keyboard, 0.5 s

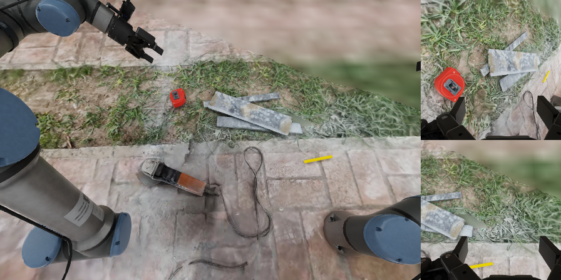R 528 321 325, -3 87 49, 100 2 2, 88. L -215 483 563, 70 71 -8, 65 -68 -33, 88. Camera 743, -2 92 40, 100 2 0

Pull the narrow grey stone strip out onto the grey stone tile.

L> d134 f98 s11 k11 e7 l5
